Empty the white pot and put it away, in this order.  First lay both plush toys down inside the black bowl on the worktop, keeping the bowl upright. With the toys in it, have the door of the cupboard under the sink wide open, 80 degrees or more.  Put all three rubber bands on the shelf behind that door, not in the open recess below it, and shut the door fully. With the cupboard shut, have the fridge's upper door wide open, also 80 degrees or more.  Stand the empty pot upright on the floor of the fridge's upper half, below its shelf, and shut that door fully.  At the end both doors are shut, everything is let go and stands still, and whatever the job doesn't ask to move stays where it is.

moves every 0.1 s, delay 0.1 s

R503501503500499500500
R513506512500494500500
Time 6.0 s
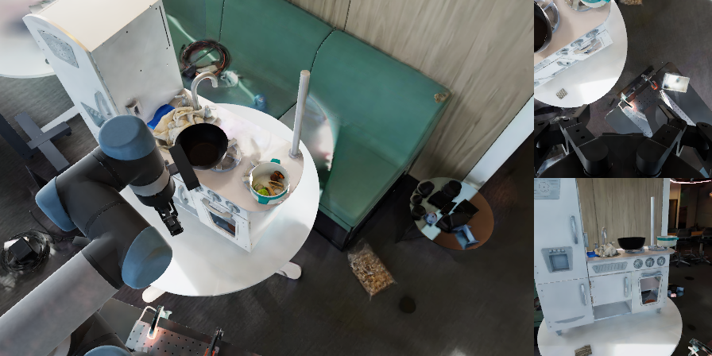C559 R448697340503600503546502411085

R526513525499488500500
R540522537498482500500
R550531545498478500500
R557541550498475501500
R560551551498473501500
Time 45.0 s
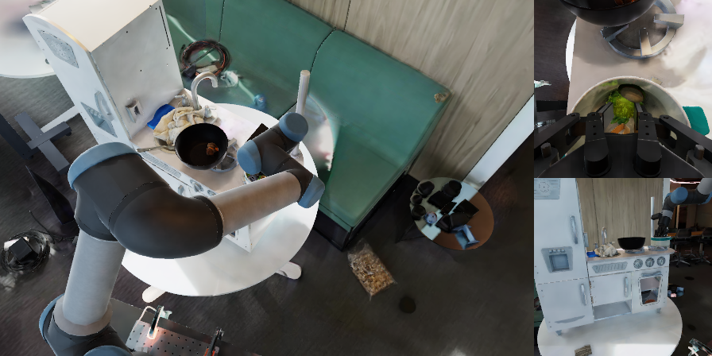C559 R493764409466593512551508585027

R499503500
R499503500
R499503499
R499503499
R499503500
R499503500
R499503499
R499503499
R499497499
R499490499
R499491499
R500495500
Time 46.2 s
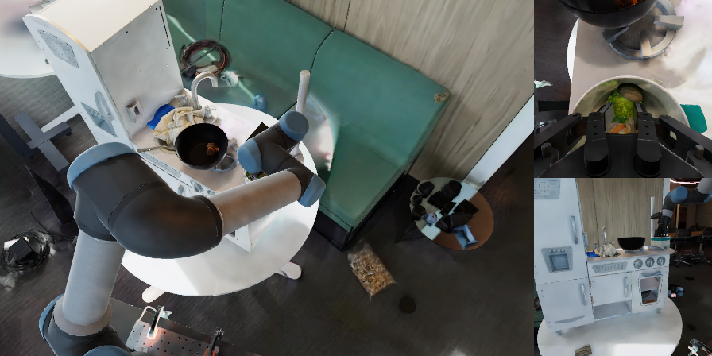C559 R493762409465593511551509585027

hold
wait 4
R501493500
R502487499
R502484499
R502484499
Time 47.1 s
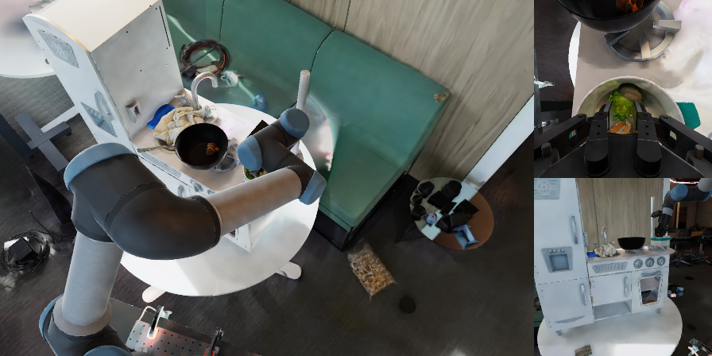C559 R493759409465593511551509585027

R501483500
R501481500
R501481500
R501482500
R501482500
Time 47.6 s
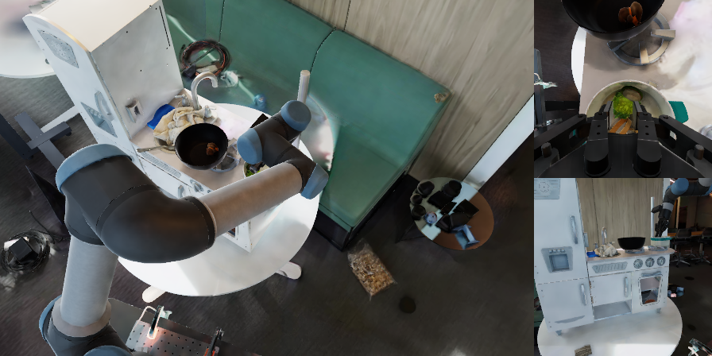C559 R493753408465593511552509585027

R501482500
R501481500
R501486500
R501492500
R501498500
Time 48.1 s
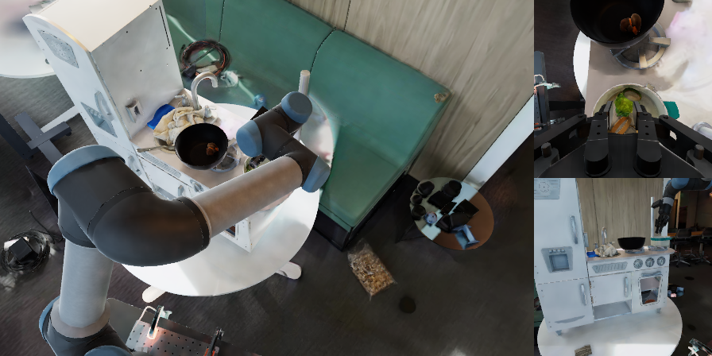C559 R493746408465593511552509585027

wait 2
R499504502500503498507
R498510503498507497507
R498511503498507498507
R497512503498508498500
R496515503498509498500
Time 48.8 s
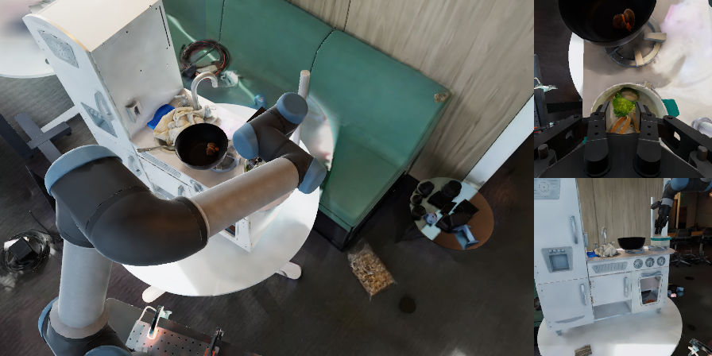C559 R493747409469594512557509582034

R496515503498508498500
R497514501498504499500
R498515500
R498518499
R498517500
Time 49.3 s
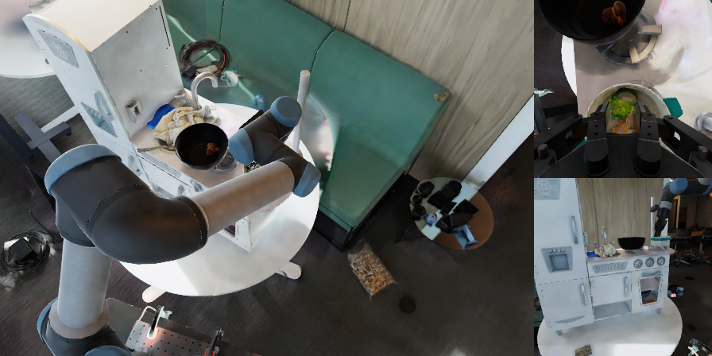C559 R493752410472595513563508577034

R497516499
R498515499
R498514499
R498514499
R498513499
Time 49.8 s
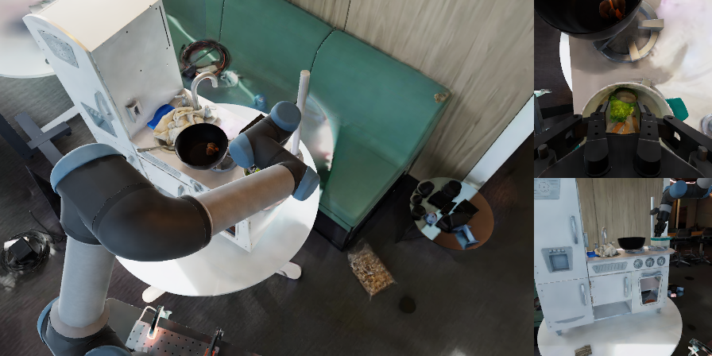C559 R493756410472595513563508577034

R498513499
R498512499
R498510499
R498509499
R498509499
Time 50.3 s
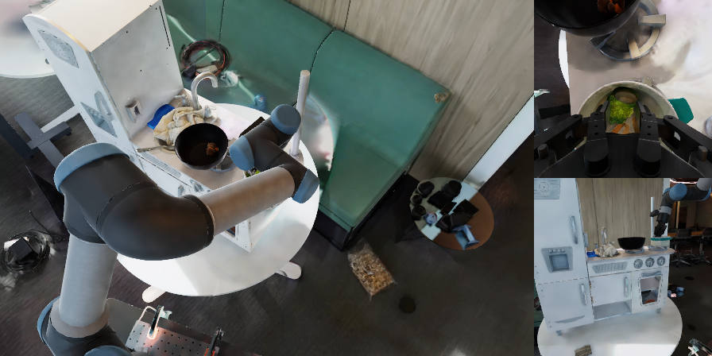C559 R493759410472595513563508577034

R498510499
R498510499
R498509499
R498509499
R498508499
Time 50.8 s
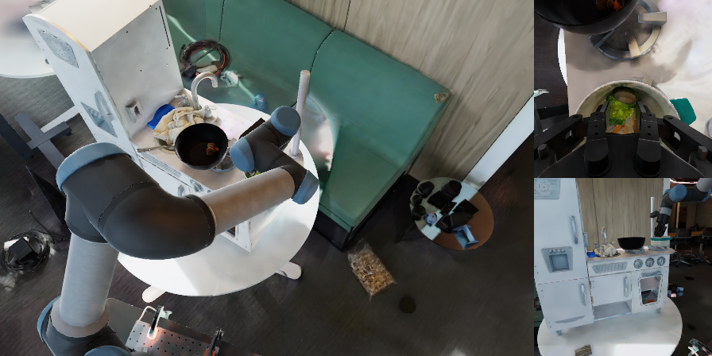C559 R493760410472595513563508577034

R497509499
R497508499
R498509499
R498509499
R498509499
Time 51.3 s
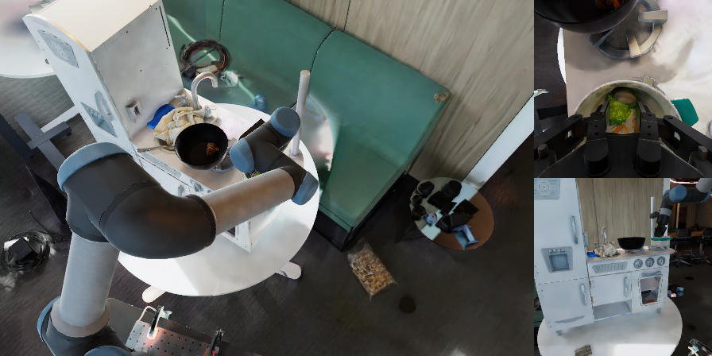C559 R493762410472595513563508577034

R498509499
R498509499
R498509498
R497508498
R497507498
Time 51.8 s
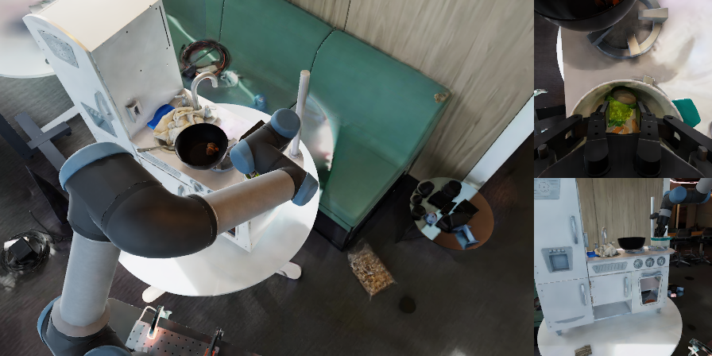C559 R493763410473595513563508577034

R498506499
R498506499499500501489
R498506499499500501489
R497506499500500501490
R498503498
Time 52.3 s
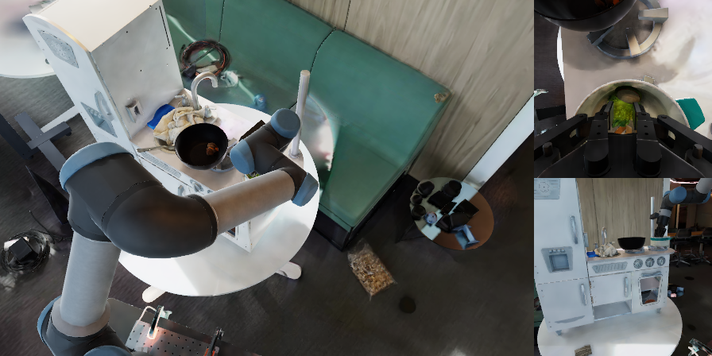C559 R493762411472595513563508577023

R500500500500500500500
hold
R500497501
R499501499
hold
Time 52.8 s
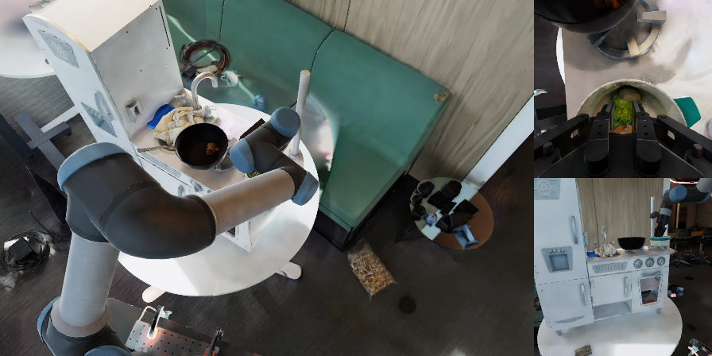C559 R493761411473595513563508577023

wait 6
R499494500
R499488500
R500483500
R501482501
R501481501
R501482502
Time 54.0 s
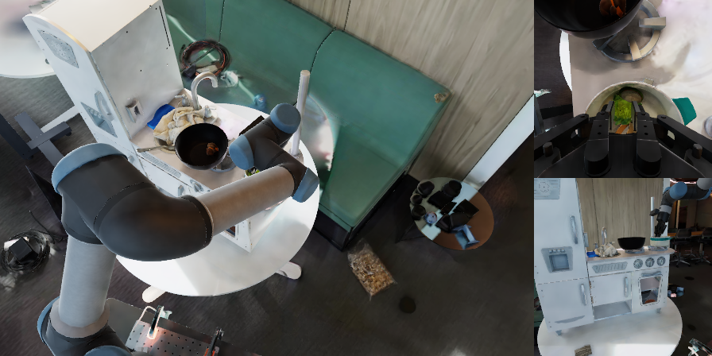C559 R492758410472595513563508577023

R501482501
R502481502
R501480501
R502479502
R501480501
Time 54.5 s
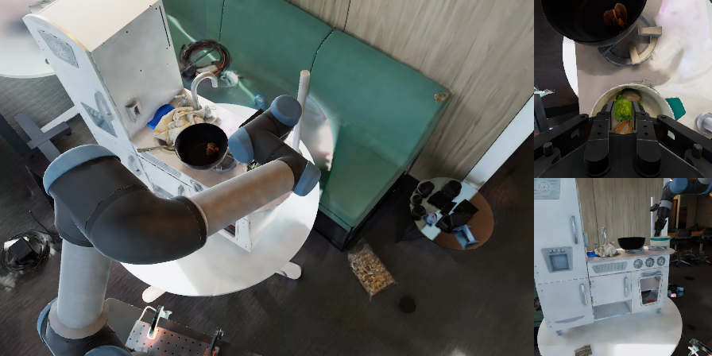C559 R492750410472595512563508577023

R502481502
R501488501
R502493501
R501496501
R501496501
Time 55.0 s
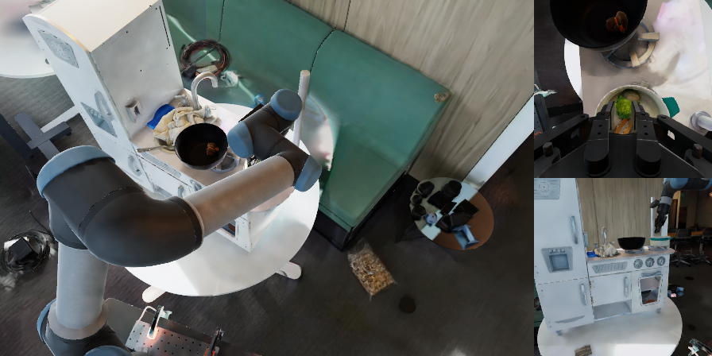C559 R492745410472595513563508577023

R501496501
R501498501
hold
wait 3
R500506500
R500512500501500499500
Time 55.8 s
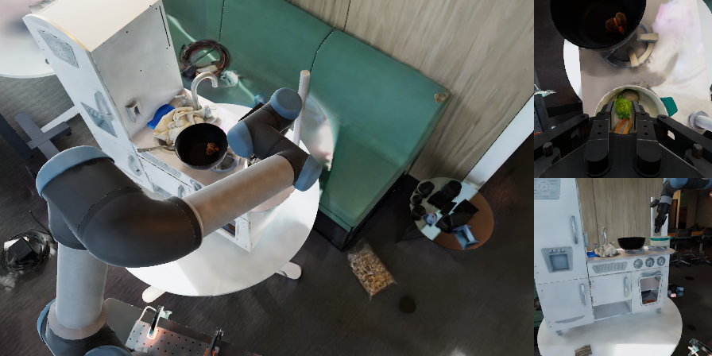C559 R493745411473595513563508577023

R500517500
R500519499
R499518499500500499500
R499519498
R499520498
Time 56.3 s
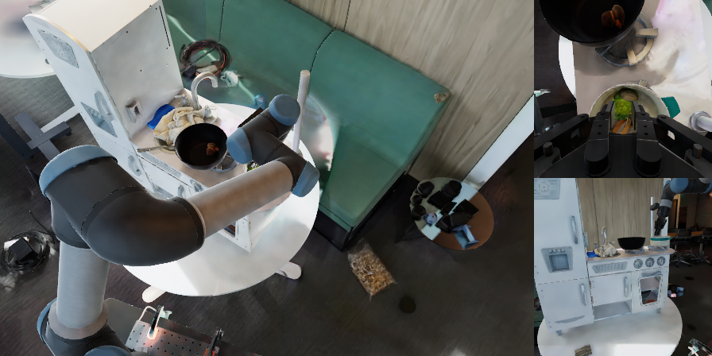C559 R493750411475596515564505577023

R499522498499500499500
R498522498
R498520498
R498517498
R499515499
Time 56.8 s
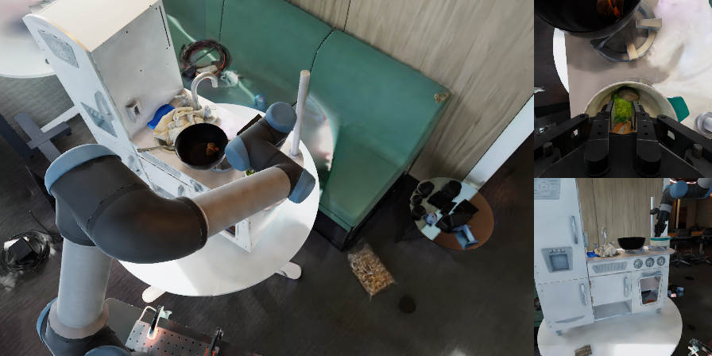C559 R493756411477596515564503577023

R499515498
R498515498
R498511498
R498508499
R499506498500493500500
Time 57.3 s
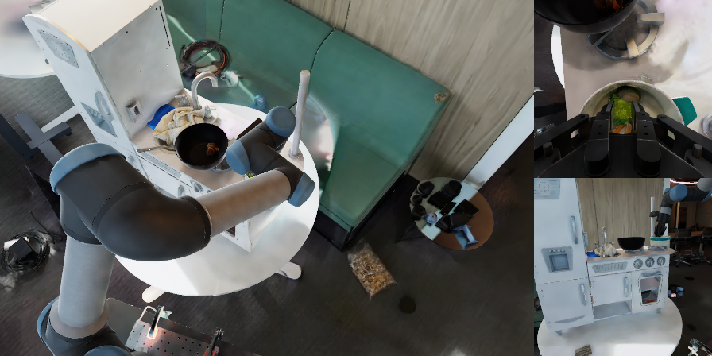C559 R493760411477596515564503577023

R499506497500486500500
R500505497500480500500
R500505497499479501500
R500505497499479501500
R499505497499479501500
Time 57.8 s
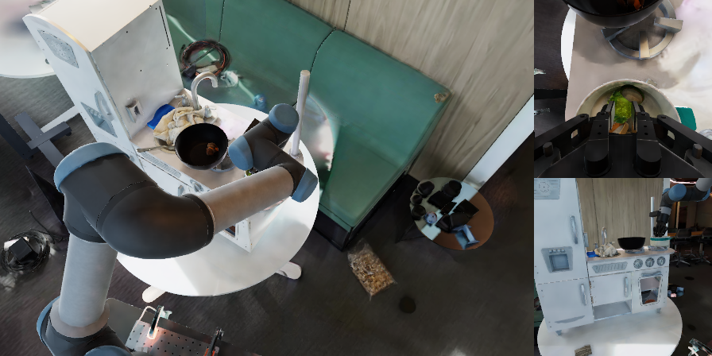C559 R493760410474596510544503590023

R499505498499480500500
R499505498499480500500
R499505498500480500500
R499505497500479501500
R499505498499486501500
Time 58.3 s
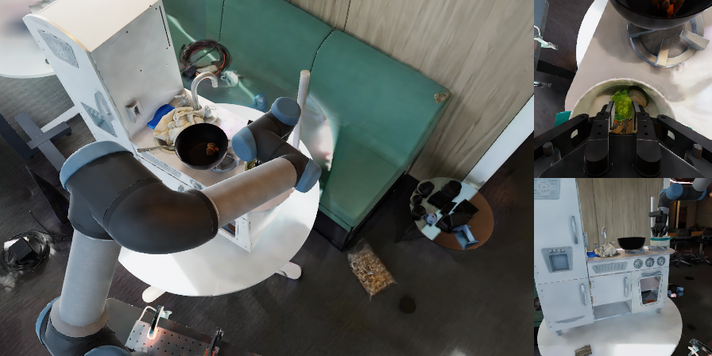C559 R494760409473596502515503599023

R499505498499493501500
R499500499499501502500
R498494499500504503500
R499488500500508504516
R499486500500511504516
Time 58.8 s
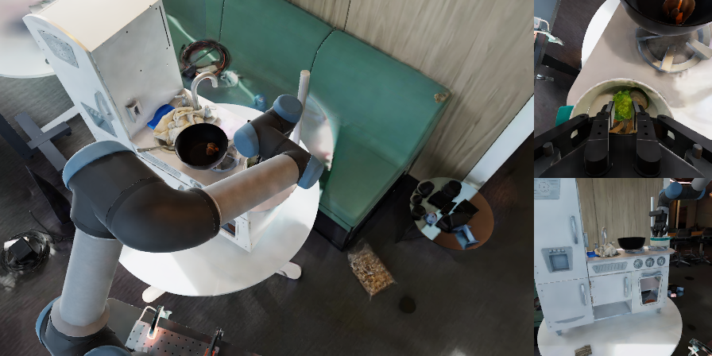C559 R493758409470596500510503599024

R500487500500511504514
R500492499500507502500
R500497499
hold
hold
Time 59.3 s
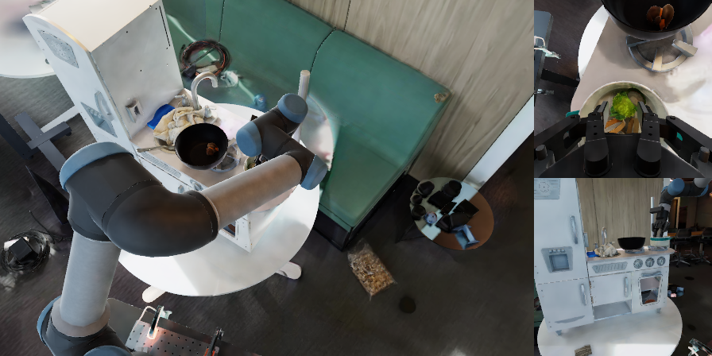C559 R493754409467594504520503598038

hold
R501500502501507499461
R503499505503514498461
R505498508504519497463
R505497508504519497478
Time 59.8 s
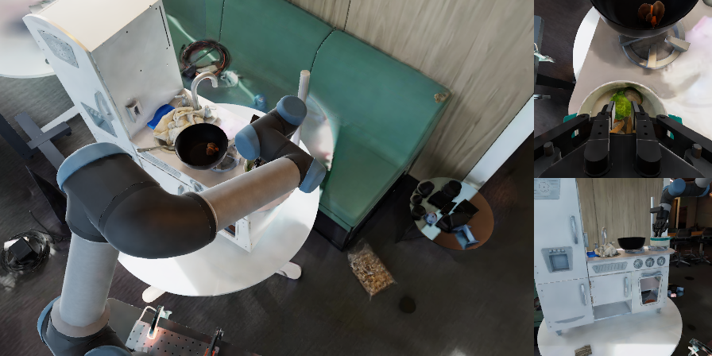C559 R494754410469595509530501595014

R505497508504519498493
R505497507504520498500
R505498507504520498500
R505498507504520497500
R505504508504516497499
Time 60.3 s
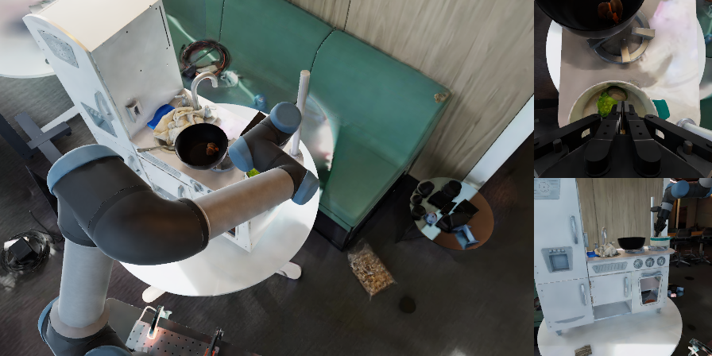C559 R496753414477595522555494583001

R504509508503513497499
R502509505502507498499
R501512505501507498499
R502514506502508498499
R501519505501507499499
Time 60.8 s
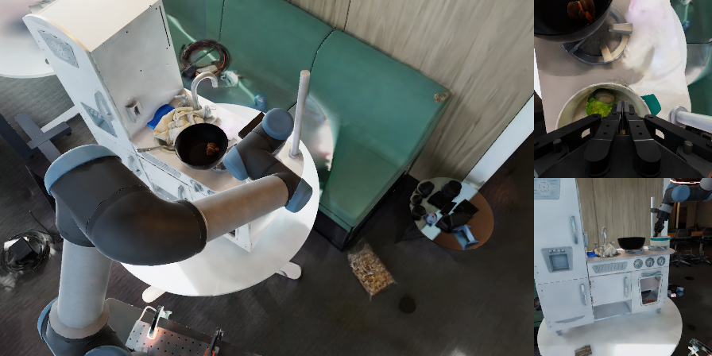C559 R498755417487594530570487570001

R500520501501503500499
R498516499
R498516500
R498517500
R499517499
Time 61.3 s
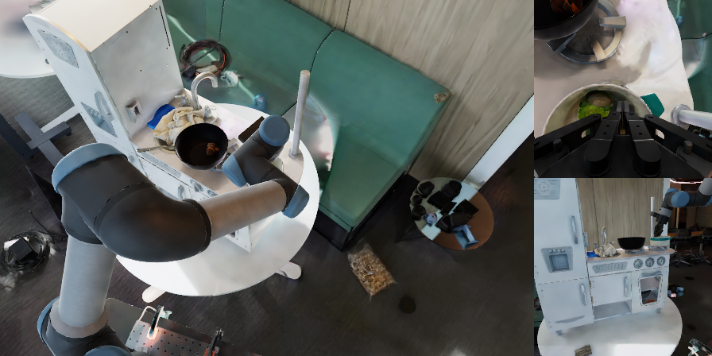C559 R498761418489594533573485567001

R497511498499493501499
R495506498499487501499
R494505497499482500499
R495505497500482500499
R495505497499480501499
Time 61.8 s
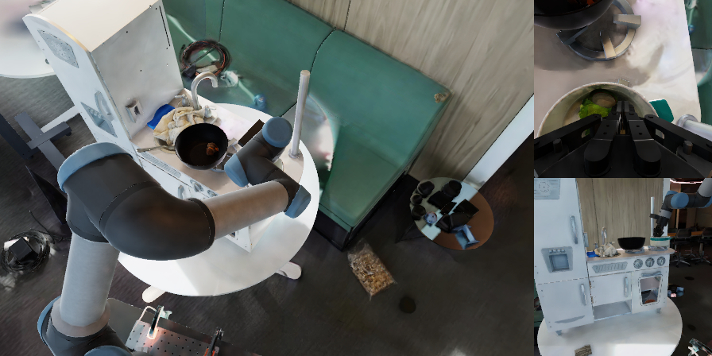C559 R497763417485594530562486577001

R494504497498479502499
R494504496497479502499
R494504496497479501499
R496505497498486501499
R498504499499493500499
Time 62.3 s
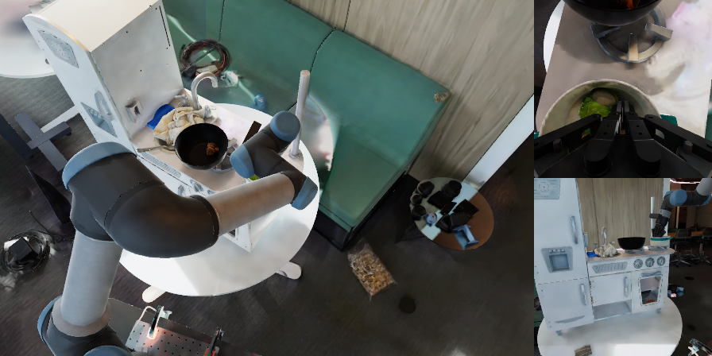C559 R495763416475594521536489592001

R499499500499498501499
R500492500498497501499
R500487500497496501499
R501485500497496501499
R500488501498496500499
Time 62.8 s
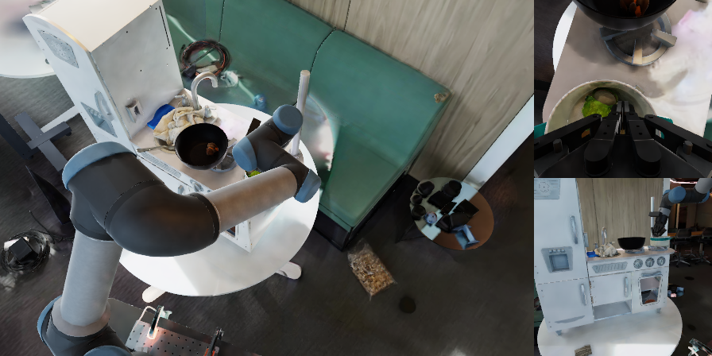C559 R495760415473595517531492595001

R499492498498496501538
R498496496498496501538
R499497495498497501537
R499497495499497500525
R500497495499498500513
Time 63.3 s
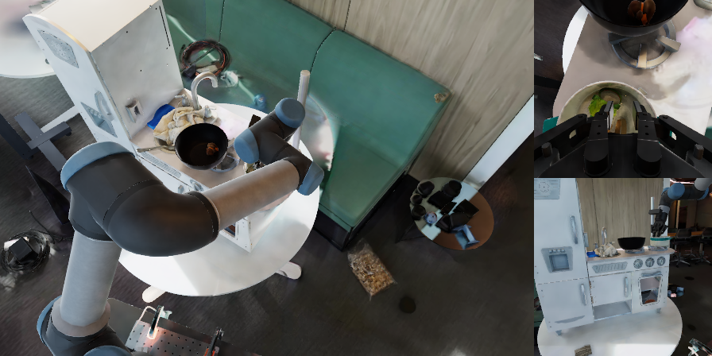C559 R494757414471595512527496596032

R499498495499497501500
R500498496
R499498497499498501500
R500499497498498500500
R500499497
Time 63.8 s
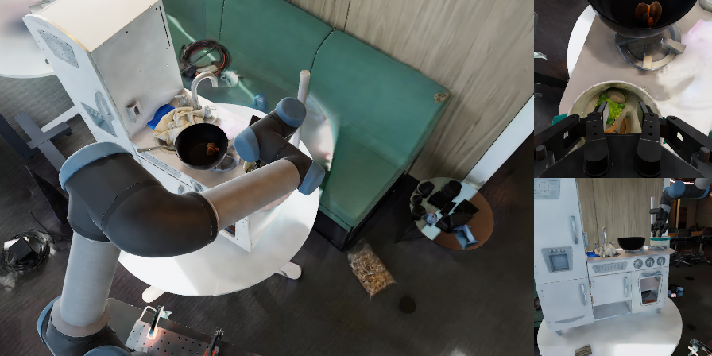C559 R494756412469595510525498597039

R500500497
R499500498499499501500
R499500497
R499499497499498501500
R499501497
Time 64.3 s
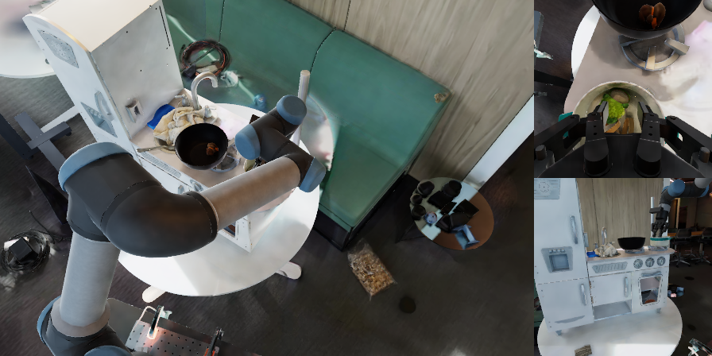C559 R494755411469595508523500597039

R500500497499498501500
R500500497
R500500497499498500500
R499501497499498500500
R500500498
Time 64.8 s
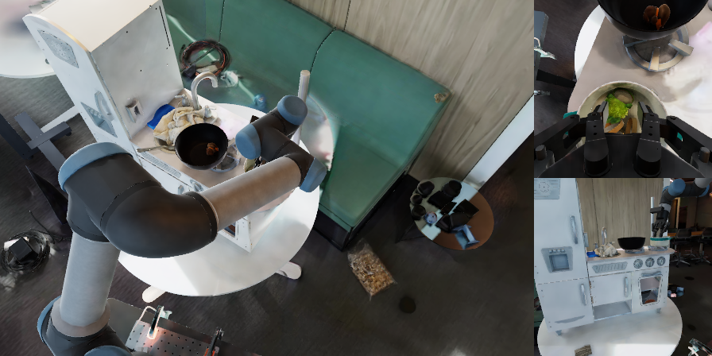C559 R493755410468595506522501598039

hold
hold
hold
hold
R500505499497502500500
R500508499494505499500
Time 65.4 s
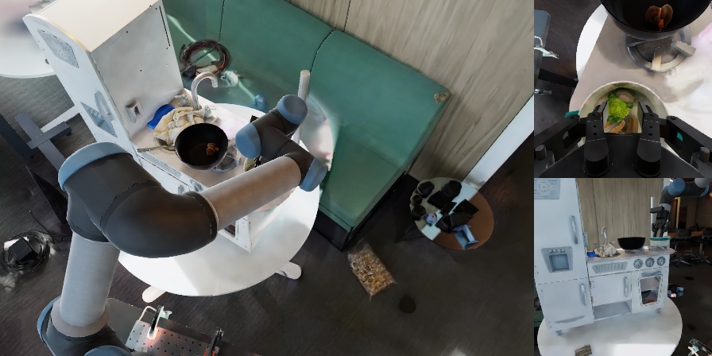C559 R493755409468595505521502598039

R500511499492507499500
R499511499492507498500
R499511499493506499500
R498510499494505499500
R499509499495505500500
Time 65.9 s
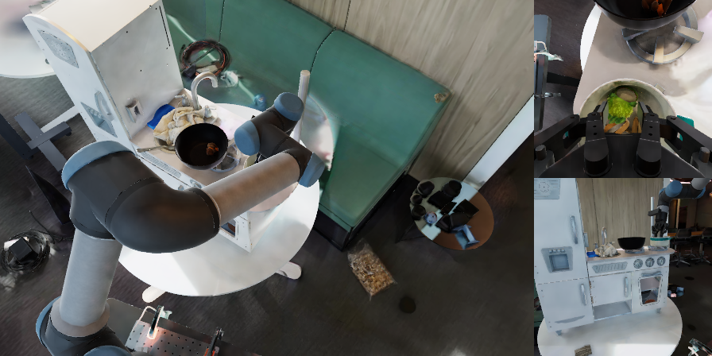C559 R493757409470595499529510595039

R498508499496504500500
R499508500497502500500
R499508500
R499508500
R499507500
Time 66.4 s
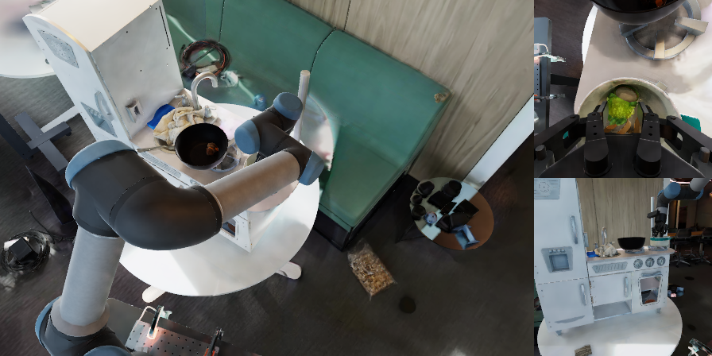C559 R494760409471596495533515593039

R499508500
R499508500
R499508500499501500500
R498507500
R498507499
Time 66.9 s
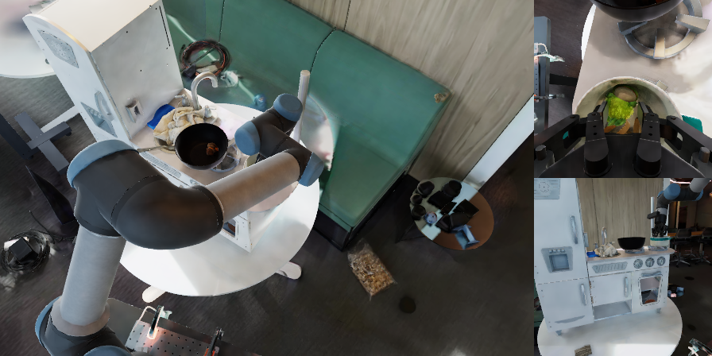C559 R494761409471596495533515593039

R498507498500500500500
R498507498
R498506498501500499500
R498505499501499499500
R499505499502499499500
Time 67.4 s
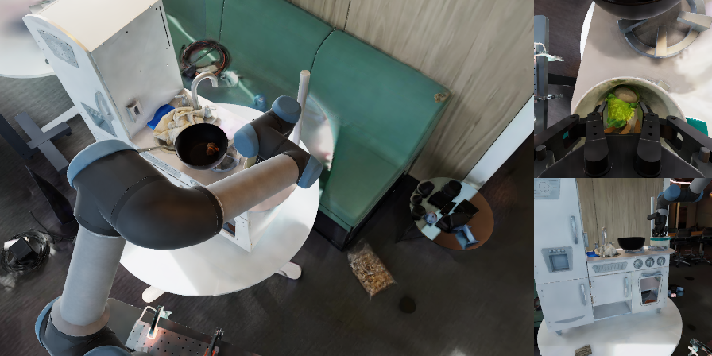C559 R493763408472596496533514593039

R499504500502499499500
R499504499502499499500
R499504499
R499503499
R499502499
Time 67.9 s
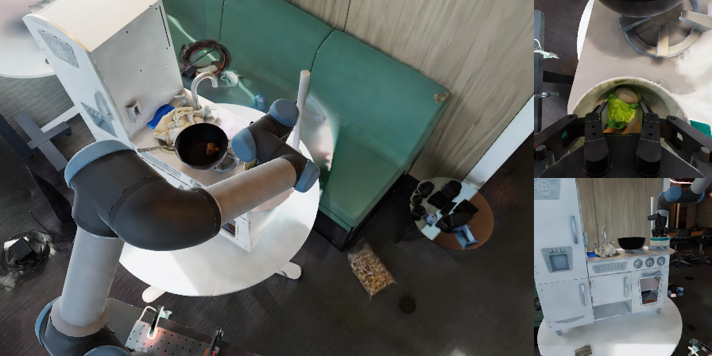C559 R493764408474596498532511594039

R499502499
R499502499
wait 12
R499501500500500500487
R499501500500500500487
R499501499500500500488
hold
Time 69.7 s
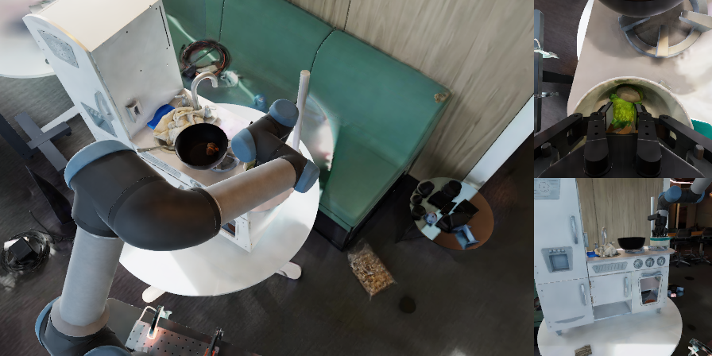C559 R493764408474596498532510594026

R499502499
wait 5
R499496500
R499490499
R499490499
R500495500
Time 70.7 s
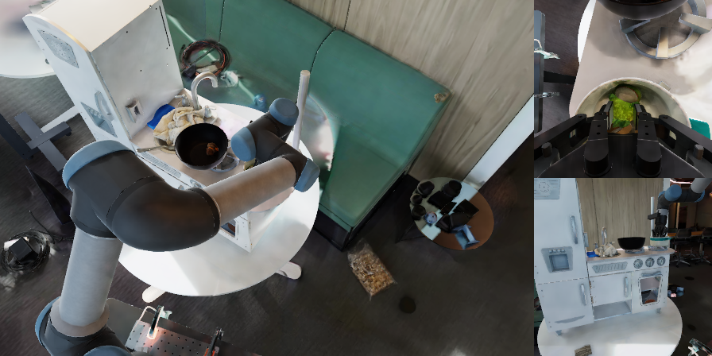C559 R493762408474596498532511594026

hold
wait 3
R500493501
R500487500
R500483500
R500482500
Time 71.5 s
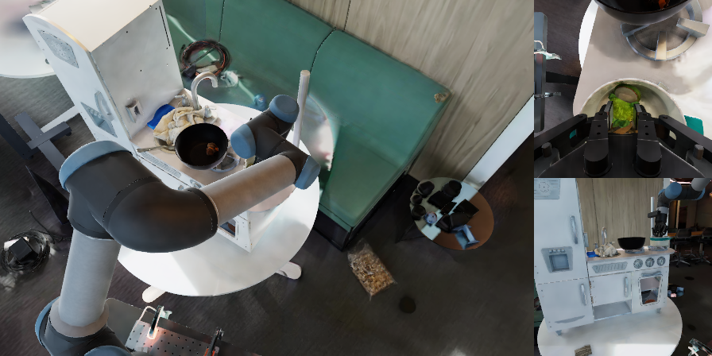C559 R493759408473596498532511594026

R500482501
R500483501
R501483501
R500482500
R500481500
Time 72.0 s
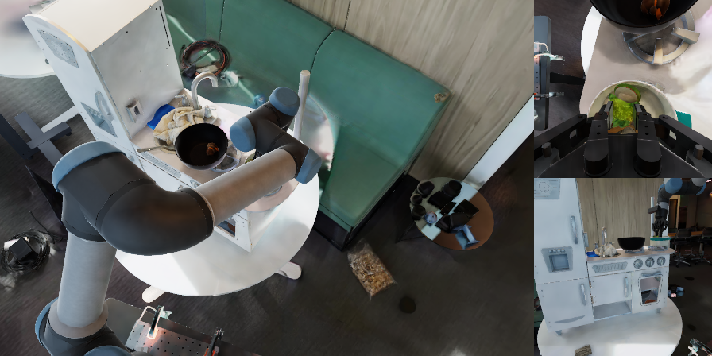C559 R493753408473596498532511594026

R500481500
R501481501
R501483501
R500489500
R500494500
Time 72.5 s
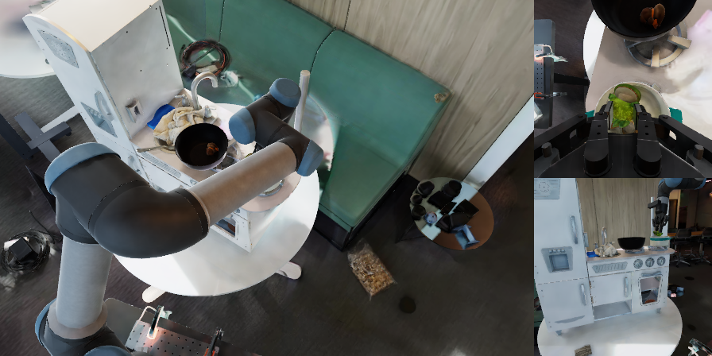C559 R493745408473596498532511594026

R500497500
hold
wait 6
R499500501
R495500504500503499500
R489501507499506498500
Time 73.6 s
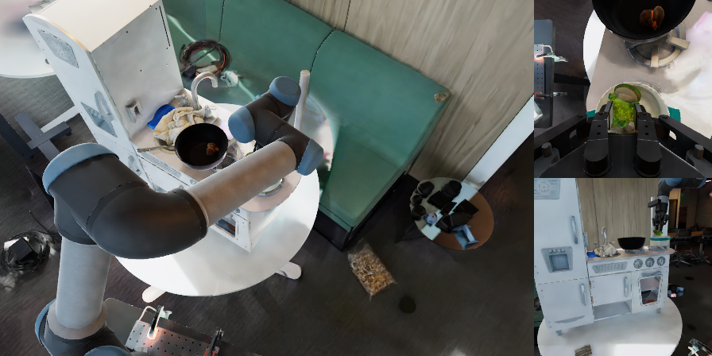C559 R493744408474596498532511594026

R482501511499510498500
R476502514498513498500
R471501517499516497500
R467501519498518497500
R463501520499520497500
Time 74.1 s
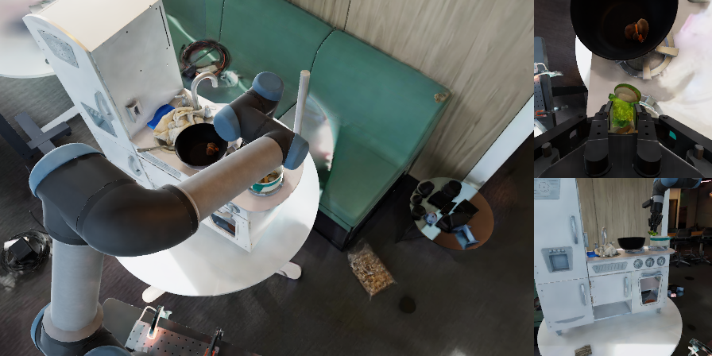C559 R484745414477597501549511587026

R460501520499521497500
R458501519500522497500
R457500518500522498500
R457500517500522499500
R458500515501521499500
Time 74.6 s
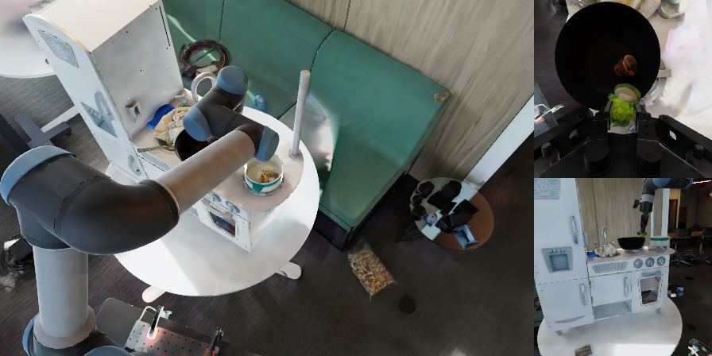C559 R466744422483598507575509566026

R460500513501520499500
R464500511501518500500
R468500509501516501500
R473500507501513501500
R479500504501510501500
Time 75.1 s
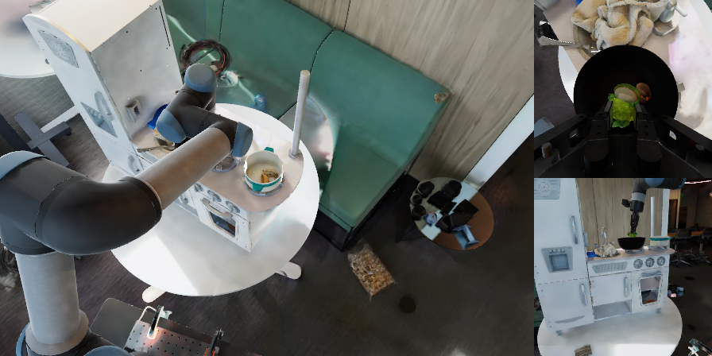C559 R450744428486598513590508542026

R487500503500506500500
R494501501
R497501500
hold
hold
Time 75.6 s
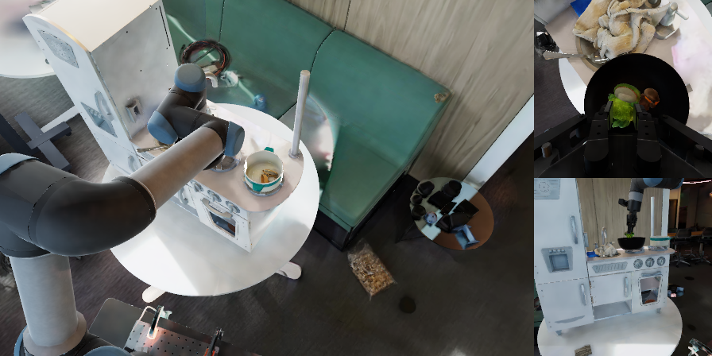C559 R445744429487598514593508536026

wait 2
R499507500
R500513500
R500518500
R499519500
R499520499
R499521499
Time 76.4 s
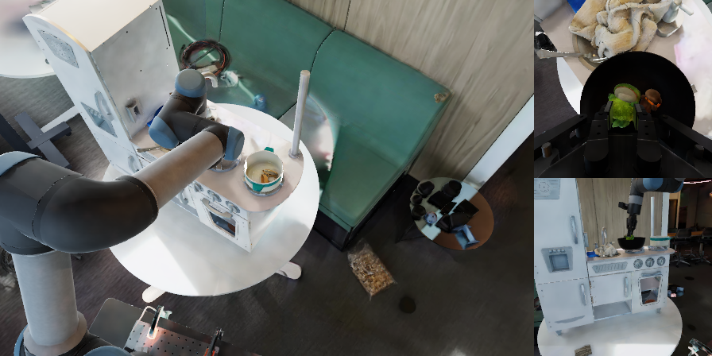C559 R445748429487598514593507536026

R500516499
R500516500
R500517499
R499521499
R499521499
